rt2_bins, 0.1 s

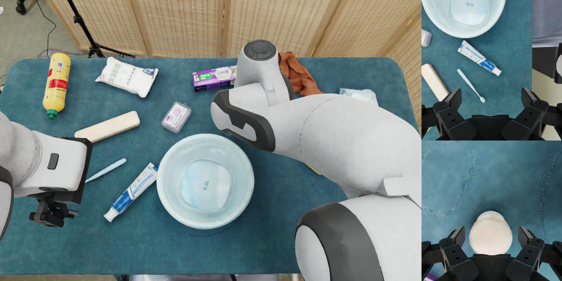R 646 -79 39, -1 -1 -100, -79 62 0, 75. L 334 254 320, 1 -2 -100, -100 -3 -1, 85. Camera 244 -9 852, 37 3 -93, 9 -100 0

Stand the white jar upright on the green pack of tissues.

0 128 128 127 128 128 128 42 128 128 128 128 128 128 0
